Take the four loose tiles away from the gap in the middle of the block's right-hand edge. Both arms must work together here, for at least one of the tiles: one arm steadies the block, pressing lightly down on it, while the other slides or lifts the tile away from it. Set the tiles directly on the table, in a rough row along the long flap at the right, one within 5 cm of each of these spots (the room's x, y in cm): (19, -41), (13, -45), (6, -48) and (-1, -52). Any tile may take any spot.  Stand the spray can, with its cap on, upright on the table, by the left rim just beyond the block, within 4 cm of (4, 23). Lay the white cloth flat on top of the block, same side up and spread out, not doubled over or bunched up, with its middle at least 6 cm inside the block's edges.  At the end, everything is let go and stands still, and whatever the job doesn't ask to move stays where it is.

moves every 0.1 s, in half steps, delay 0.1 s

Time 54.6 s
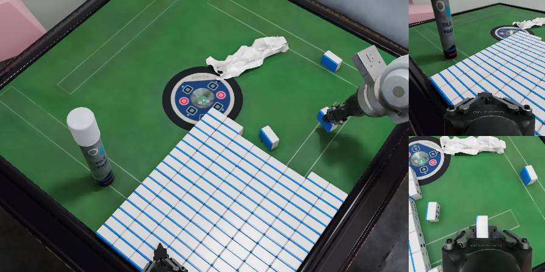C560 R570731399479591537587501549022e646610330 L479741328488559580599498516000e435680196

R496498500
R496498500
R496498500
R496498503
R496498503
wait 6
R516500523500496500490
R531500543500490500490
R547500564501490498490
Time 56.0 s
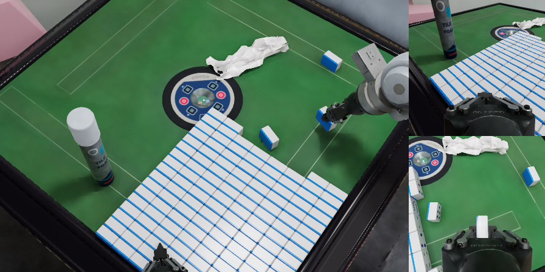C560 R570731401477591535586502551022e646611330 L479741328488559580599498516000e435680196

R551500566501490498490
R551502566501490498490
R550502563500492500490
R550504563500492500490
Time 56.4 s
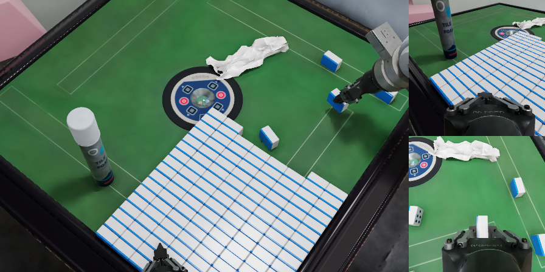C560 R578731413474591533581502559022e645612331 L479741328488559580599498516000e435680196

R550504563501490498490
R550504563501490498490
R549502565501490498490
R550512563501492498490
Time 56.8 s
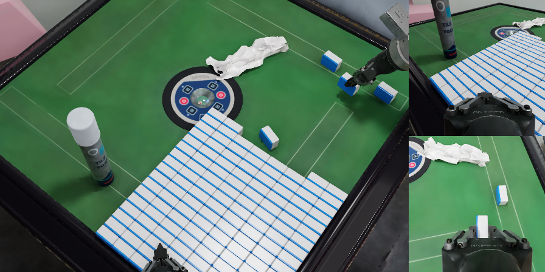C560 R587731425471591531575502566022e644616334 L479741328488559580599498516000e435680196

R542518555500492500490
R529514538
R519518526
R510526516
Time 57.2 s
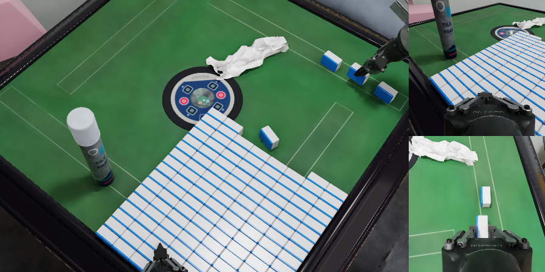C560 R594734434470591529572502569022e641622337 L479741328488559580599498516000e435680196

R508532511
R513530506
R511524505
R508514502
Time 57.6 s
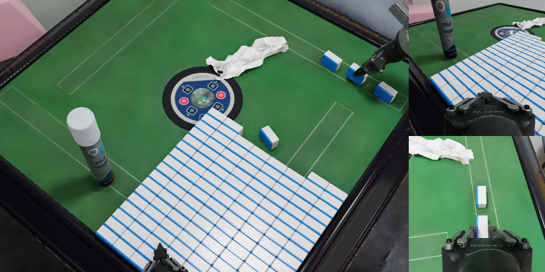C560 R594739437469590530572502569022e639626339 L479741328488559580599498516000e435680196

R505512498
R505514498
R505518498
R507518499
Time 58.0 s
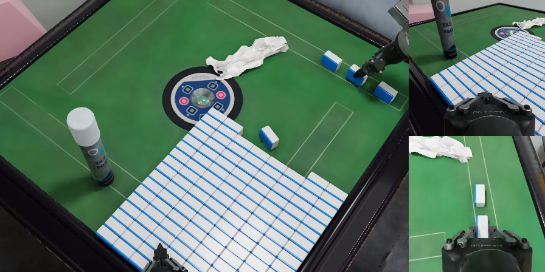C560 R595741437469590530572502569022e638627340 L479741328488559580599498516000e435680196

R507516499
R505512498
R504506497501498498514
R504504497501498498514
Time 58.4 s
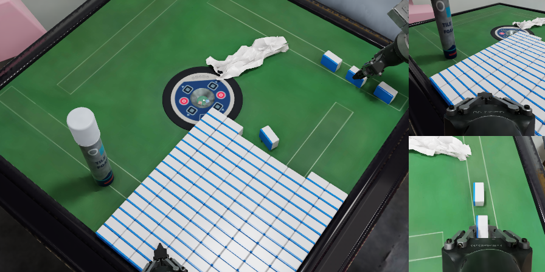C560 R595742438469590530572501569023e637629340 L479741328488559580599498516000e435680196

R504504495498500499511
R504504495
R504502497
R502502496
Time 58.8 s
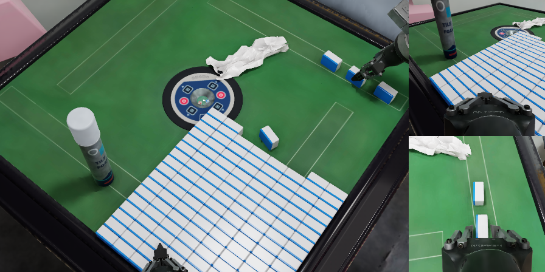C560 R596742437470590530572502569034e638628340 L479741328488559580599498516000e435680196

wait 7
R494474493
R486446487
R466446479502502501500
R450464470
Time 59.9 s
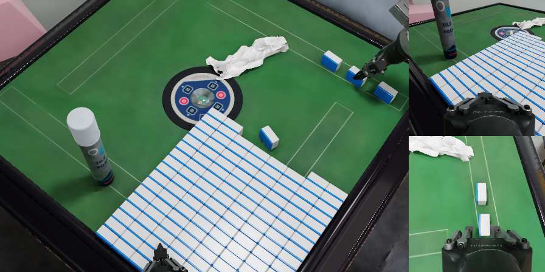C560 R594735435471591530574501568034e640624338 L479741328488559580599498516000e435680196

R439488456499502502500
R442494455500506500500
R441500452500506500500
R440502450
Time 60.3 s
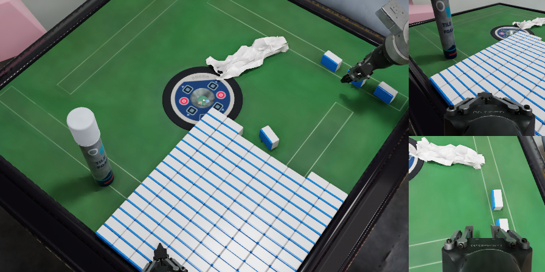C560 R584734428472591532576501565034e642620336 L479741328488559580599498516000e435680196

R443502451499504502500
R445502452500506500500
R443502451500504500500
R440502450497504501500
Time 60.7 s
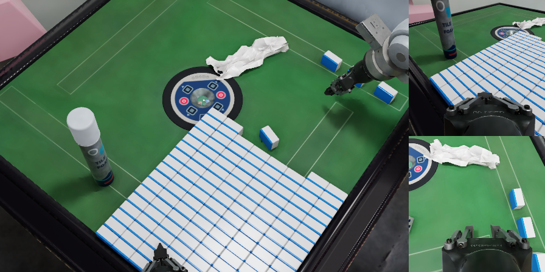C560 R574734419473590533579501562034e642619336 L479741328488559580599498516000e435680196

R441500452499504502500
R438500453499504502500
R437498455499504502500
R437498455501504503500
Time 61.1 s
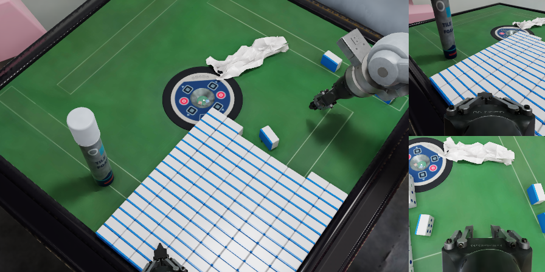C560 R564735410475591534582501558034e642620336 L479741328488559580599498516000e435680196

R435496456501504503500
R436498452499504502500
R436496457499504502500
R444496460501504503500
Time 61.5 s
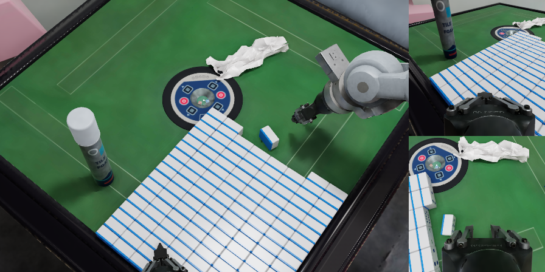C560 R554735401477591535584501554034e640623338 L479741328488559580599498516000e435680196

R457496473
R465498477500502500500
R471498482
R465496481501502503500
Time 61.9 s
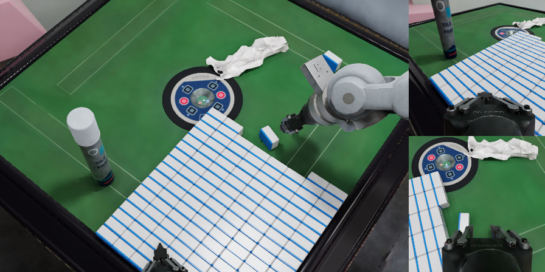C560 R547735396478591535585500552034e638627340 L479741328488559580599498516000e435680196

R476496486
R479498488e497520501
R484498492e498518499
R488500492499502502500
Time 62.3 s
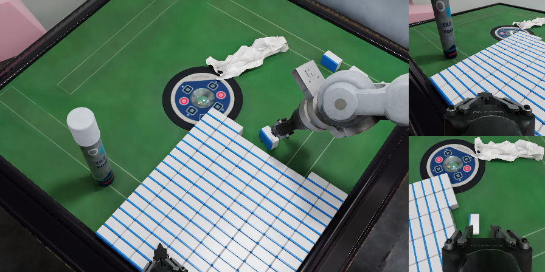C560 R542735393478590536586501551034e637630340 L479741328488559580599498516000e435680196

R489500490
R486500491
R486500491
R488500492
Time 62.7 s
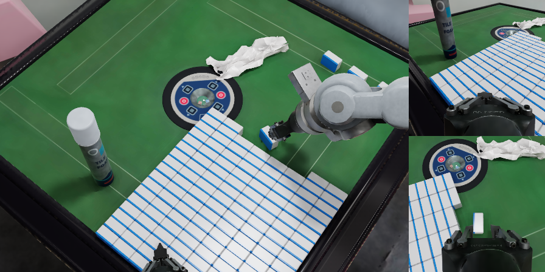C560 R541735391478591536586501551034e637632341 L479741328488559580599498516000e435680196

R493498497
R494498499
R497498501
R497498501
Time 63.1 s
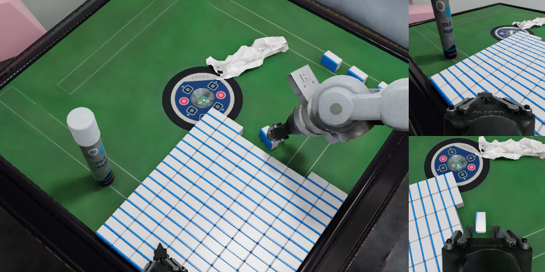C560 R540735391478590536586501551034e636633341 L479741328488559580599498516000e435680196

R497498501
R497498501
R497498501
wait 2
R495518506
R491536514
R493544514
R496540514
R498524508499500497475
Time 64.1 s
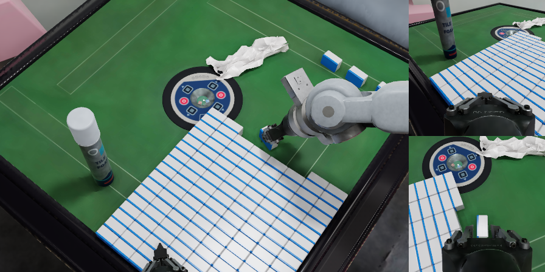C560 R538740393477590536586502551034e634636342 L479741328488559580599498516000e435680196

R502514501499500497476
R502506501500500500482
R502504501500500500489
R504488500500500500489
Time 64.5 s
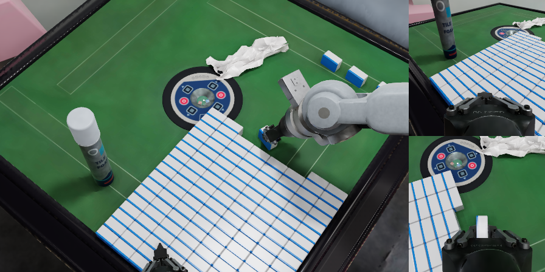C560 R537742394477590536586502551022e633638342 L479741328488559580599498516000e435680196

R504474500501500498489
R506442511
R502420519
R504442520
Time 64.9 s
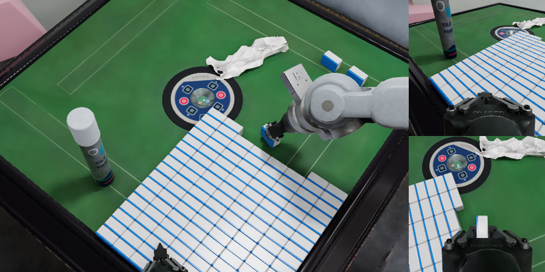C560 R538736394478591535586501551022e634635342 L479741328488559580599498516000e435680196

R500478509
hold
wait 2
R511502523498498499490
R523502546498496499490
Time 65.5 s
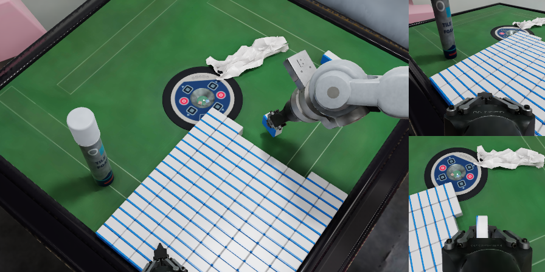C560 R539731396477591536586501551022e636633341 L479741328488559580599498516000e435680196

R532498568502498501490
R535496572502498501490
R535498572503498499490
R535498572503498499490
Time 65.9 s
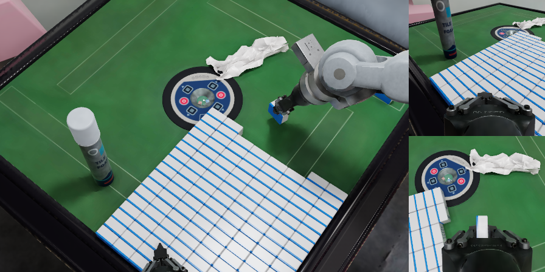C560 R545731408476591535584501555022e636631342 L479741328488559580599498516000e435680196

R532498568500498500490
R531498570500498500490
R533498571503498499490
R533498571503496499490
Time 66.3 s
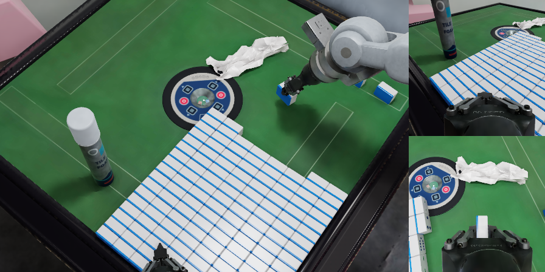C560 R549731419475591534582502557022e634630343 L479741328488559580599498516000e435680196

R532498568
R535496572501498498490
R533498571501496498490
R535496572
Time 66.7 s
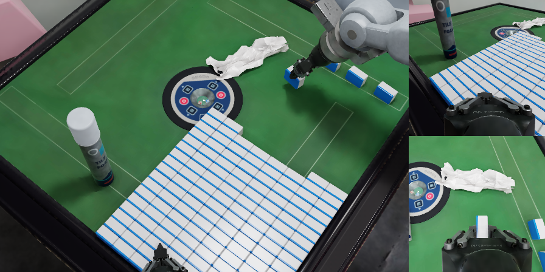C560 R556732433473591533580502560022e630627347 L479741328488559580599498516000e435680196

R536498570502498501490
R534498569
R536500570501498498490
R532498568501496498490
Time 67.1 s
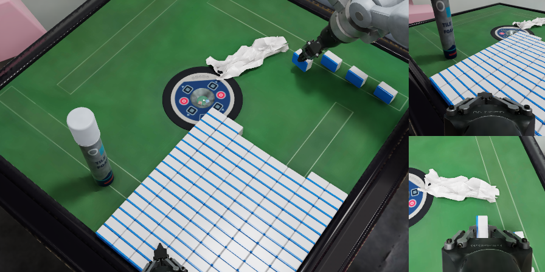C560 R561732445472591532578502563022e624627351 L479741328488559580599498516000e435680196

R533510566
R532518559503500499490
R524520538
R518526522e468502516
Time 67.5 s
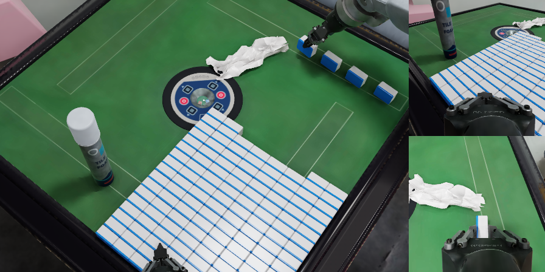C560 R566734456472590532577501564022e617629355 L479741328488559580599498516000e435680196

R511530514e469502514
R510528511
R508520511
R508520506
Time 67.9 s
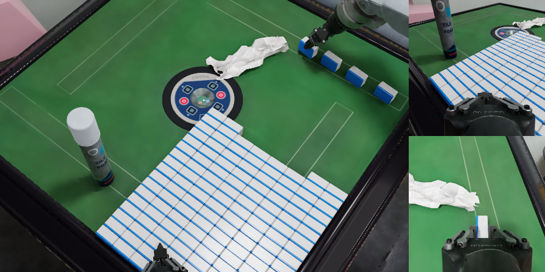C560 R567739458472590532577501564022e612630357 L479741328488559580599498516000e435680196

R505514504
R503512504
R504512502
R504514502
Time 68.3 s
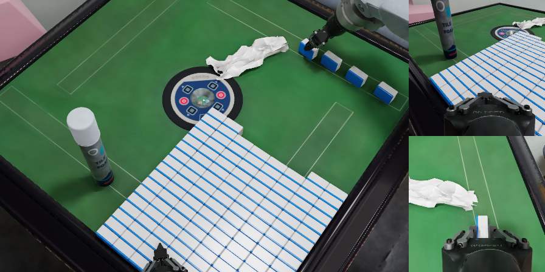C560 R567741459472590532577501564022e610631358 L479741328488559580599498516000e435680196

R504514502e481500507
R502510501e483496508
R504506500499498497514
R503504499498498499514
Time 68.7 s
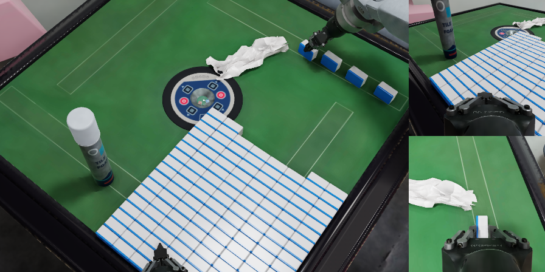C560 R567742459472590533577501564023e609631359 L479741328488559580599498516000e435680196

R503502499498498499511
R506502501
R504502500
hold
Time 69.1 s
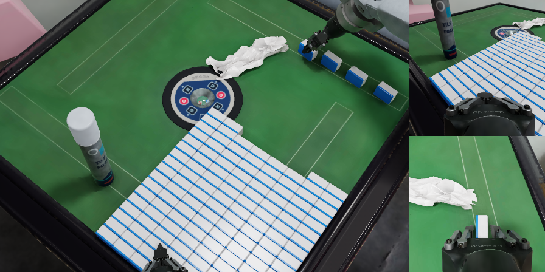C560 R568742459471591532577502564034e608631359 L479741328488559580599498516000e435680196

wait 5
R490474498 L499476502
R480448495 L496452503
R461444495503512504506 L483432518504496500514
R450462490503524504506 L470424537508490502512
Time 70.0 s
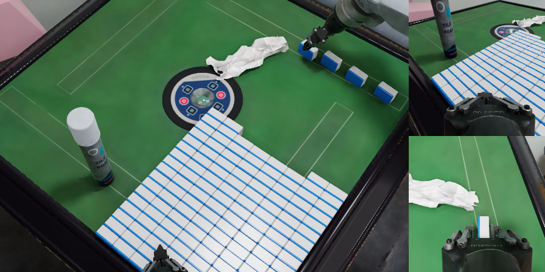C560 R566736459474591533579500561036e610628358 L478736328487560579599498517001e434679197

R435482478500530504510 L462436544508488502525
R431490478500534504507 L462446548506490501517
R434498476500534504511 L453454549505488503524
R437500475498534504508 L450454550507488503517
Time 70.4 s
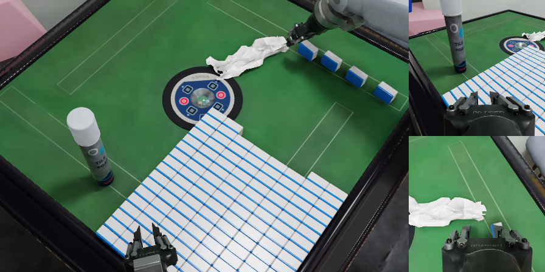C560 R555734455482590540592502538047e612628358 L470727336480558579597499525029e434679202

R435498478498534504512e473498511 L454456547506488501524
R434498480500534504508e465498514 L450456545506486501517
R438496482501532503512 L451454548507486503524
R439496480501534503508 L452456546505488503517
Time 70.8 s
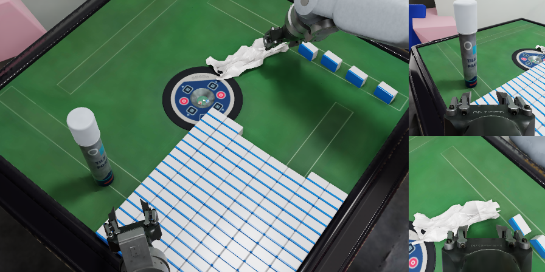C560 R544734451491590543599504513060e606629360 L462721345473556578594499533057e434679208

R436496481501534503512 L455458543506488501527e491484538
R435500478499534502508 L454458540505488503520e491482538
R437500479498536504512 L468468531505492503513
R440500483500536504508 L478474523504494500500
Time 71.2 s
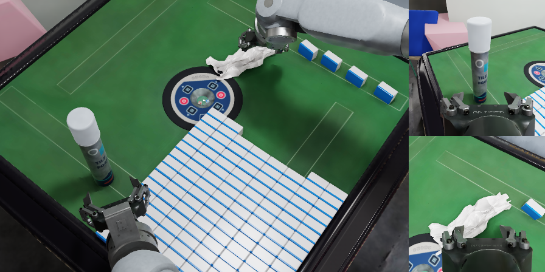C560 R532734447501590544599506486073e596632362 L455716352467554577592500539084e433677214

R443500484501536503512 L487480514
R442500482499536502508e437542503 L493482510
R440498483499536502511e432548499 L497486505e490486506
R446502483500536504508 L498486504e488484507
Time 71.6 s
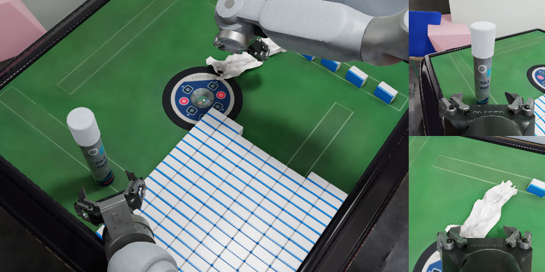C560 R522733444512590543592506461086e584636363 L453715353467554577591499540084e433677216

R465500490500522504505 L496486503
R473500492499518502512 L497490501
R481500493500520500510 L498488504
R469500490499518502508e460524492 L498488504
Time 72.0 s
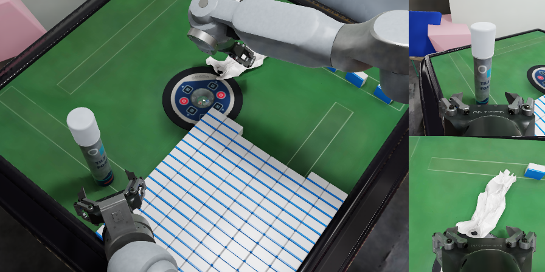C560 R515733442517590541585508447099e574641363 L453715353466554577591499541084e432675217

R477500492499514502500e468524492 L498488504
R486502493498512504500 L498488504
R489500495499510502500 L498488504e491488505
R488500497500510500500 L499490502e491486505
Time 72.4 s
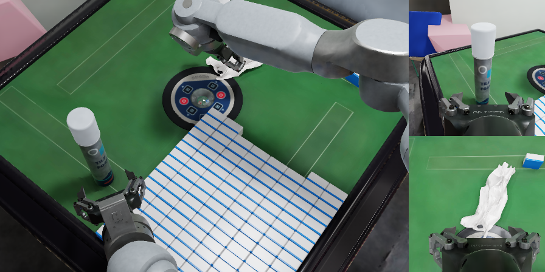C560 R512733441520590539580509440101e568643362 L453714353466554577591499541084e432675217

R486500496500508500500 L500494500
R486498496499508502500 L503496499
R488496497499508502500 L502496501
R492494498 L502496501
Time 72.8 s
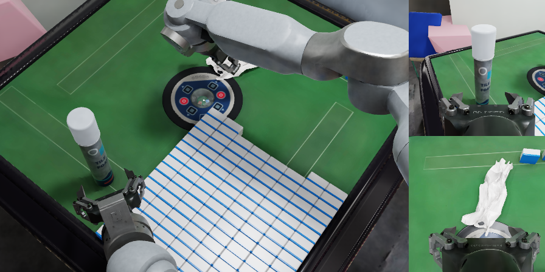C560 R509734440522590538577508436101e565644361 L453714353466553577591499541084e431674217

R494494499 L502496501
R499496502 L501496503
R499496502 L501496503
R497496501 L502496501
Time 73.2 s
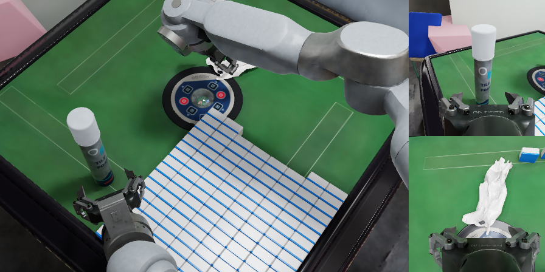C560 R509734440522590538576508436101e564644361 L453714353466553578591499541084e431674217

R497496501
R497496501
R497496501
R498496499
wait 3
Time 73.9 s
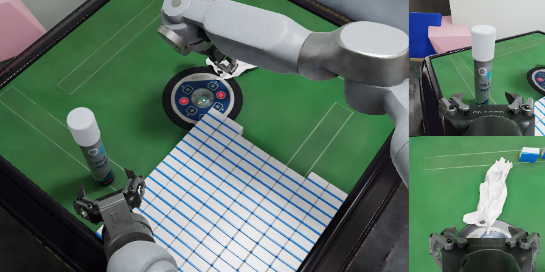C560 R509734440522590538576509436101e563644361 L453714353466553578591499541084e431673218

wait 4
R504522511500510500500 L487502523
R509546519500520500500 L477506544
R512556517500514500500 L469508552
R517554515 L469510547
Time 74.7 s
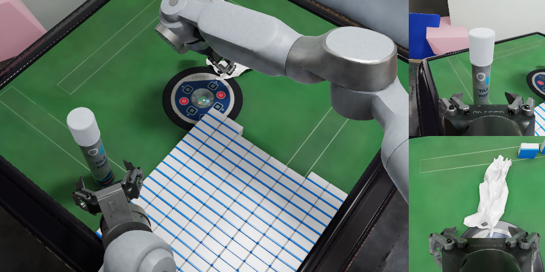C560 R509739443524590536571510430101e557647359 L451714360467553578592498540084e431673221

R519544516e471530482 L476506537499500502494
R515542511e467528480 L479504526499500502494
R506530501498502499460 L484502521500500500492
R505516498499502497460 L485502522498500499495
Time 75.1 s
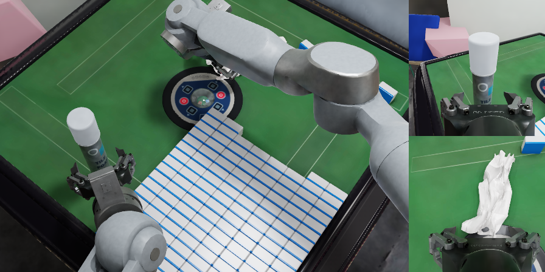C560 R511746445524590536570509430097e553650356 L448715366466553578592499540079e432672226

R500506500500500500460 L484502524500498500489
R500504500500498500476 L484502524500498500490
R502502501500498500478 L485504522500500500493
R501504498500500500478 L485500522
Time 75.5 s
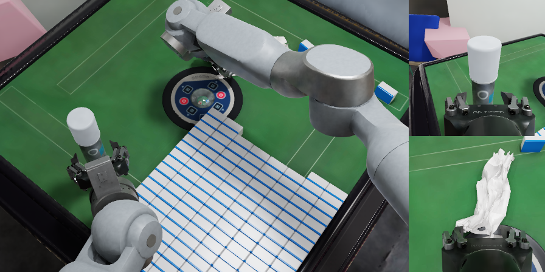C560 R512747445524590536570509429070e552651356 L446715370466553578592499540068e433671229

R501488498500500500478 L489502515498500499461
R501474498 L492502507498500499462
R499464502 L495502502500498500472
R496466503 L497502501500500500485
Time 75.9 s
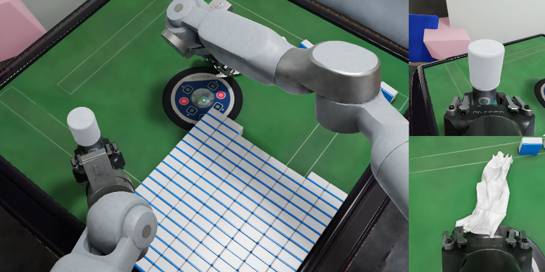C560 R512744445525590536570509429070e554650357 L444715373466553578592499540044e433670231

R497474501 L498502499500500500485e491486505
R500480500 L498502499500500500485e491486505
R500484500 L496502498
R499486502 L496502498
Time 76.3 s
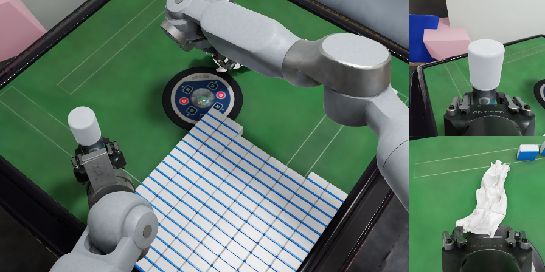C560 R512739445524590536570509429070e557648358 L445715373467553578592498540044e432669231

R499486502 L496502498
R499486502 L496502498
R499488502 L496502498
R499490502
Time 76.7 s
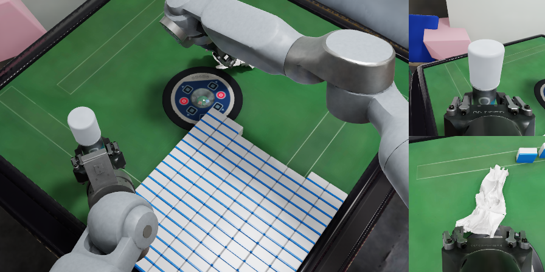C560 R512736445524590536570509429070e558647359 L444715373466553578592499540044e432669231

R502494501
hold
hold
hold
